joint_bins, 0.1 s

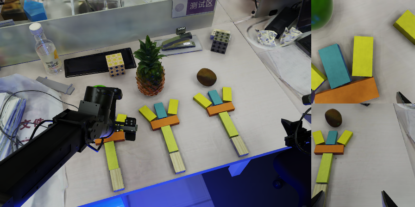R joints -41 40 34 -34 -34 -24, 241 -379 161, 82 1 -57, 0 -100 -1, 60. L joints -31 106 75 -25 -5 -6, 405 73 64, 48 -21 -86, -39 -92 1, 80. Camera 3 52 720, 56 -15 -82, -27 -96 0

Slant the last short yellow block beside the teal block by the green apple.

128 128 128 128 128 128 173 130 103 104 136 123 125 254
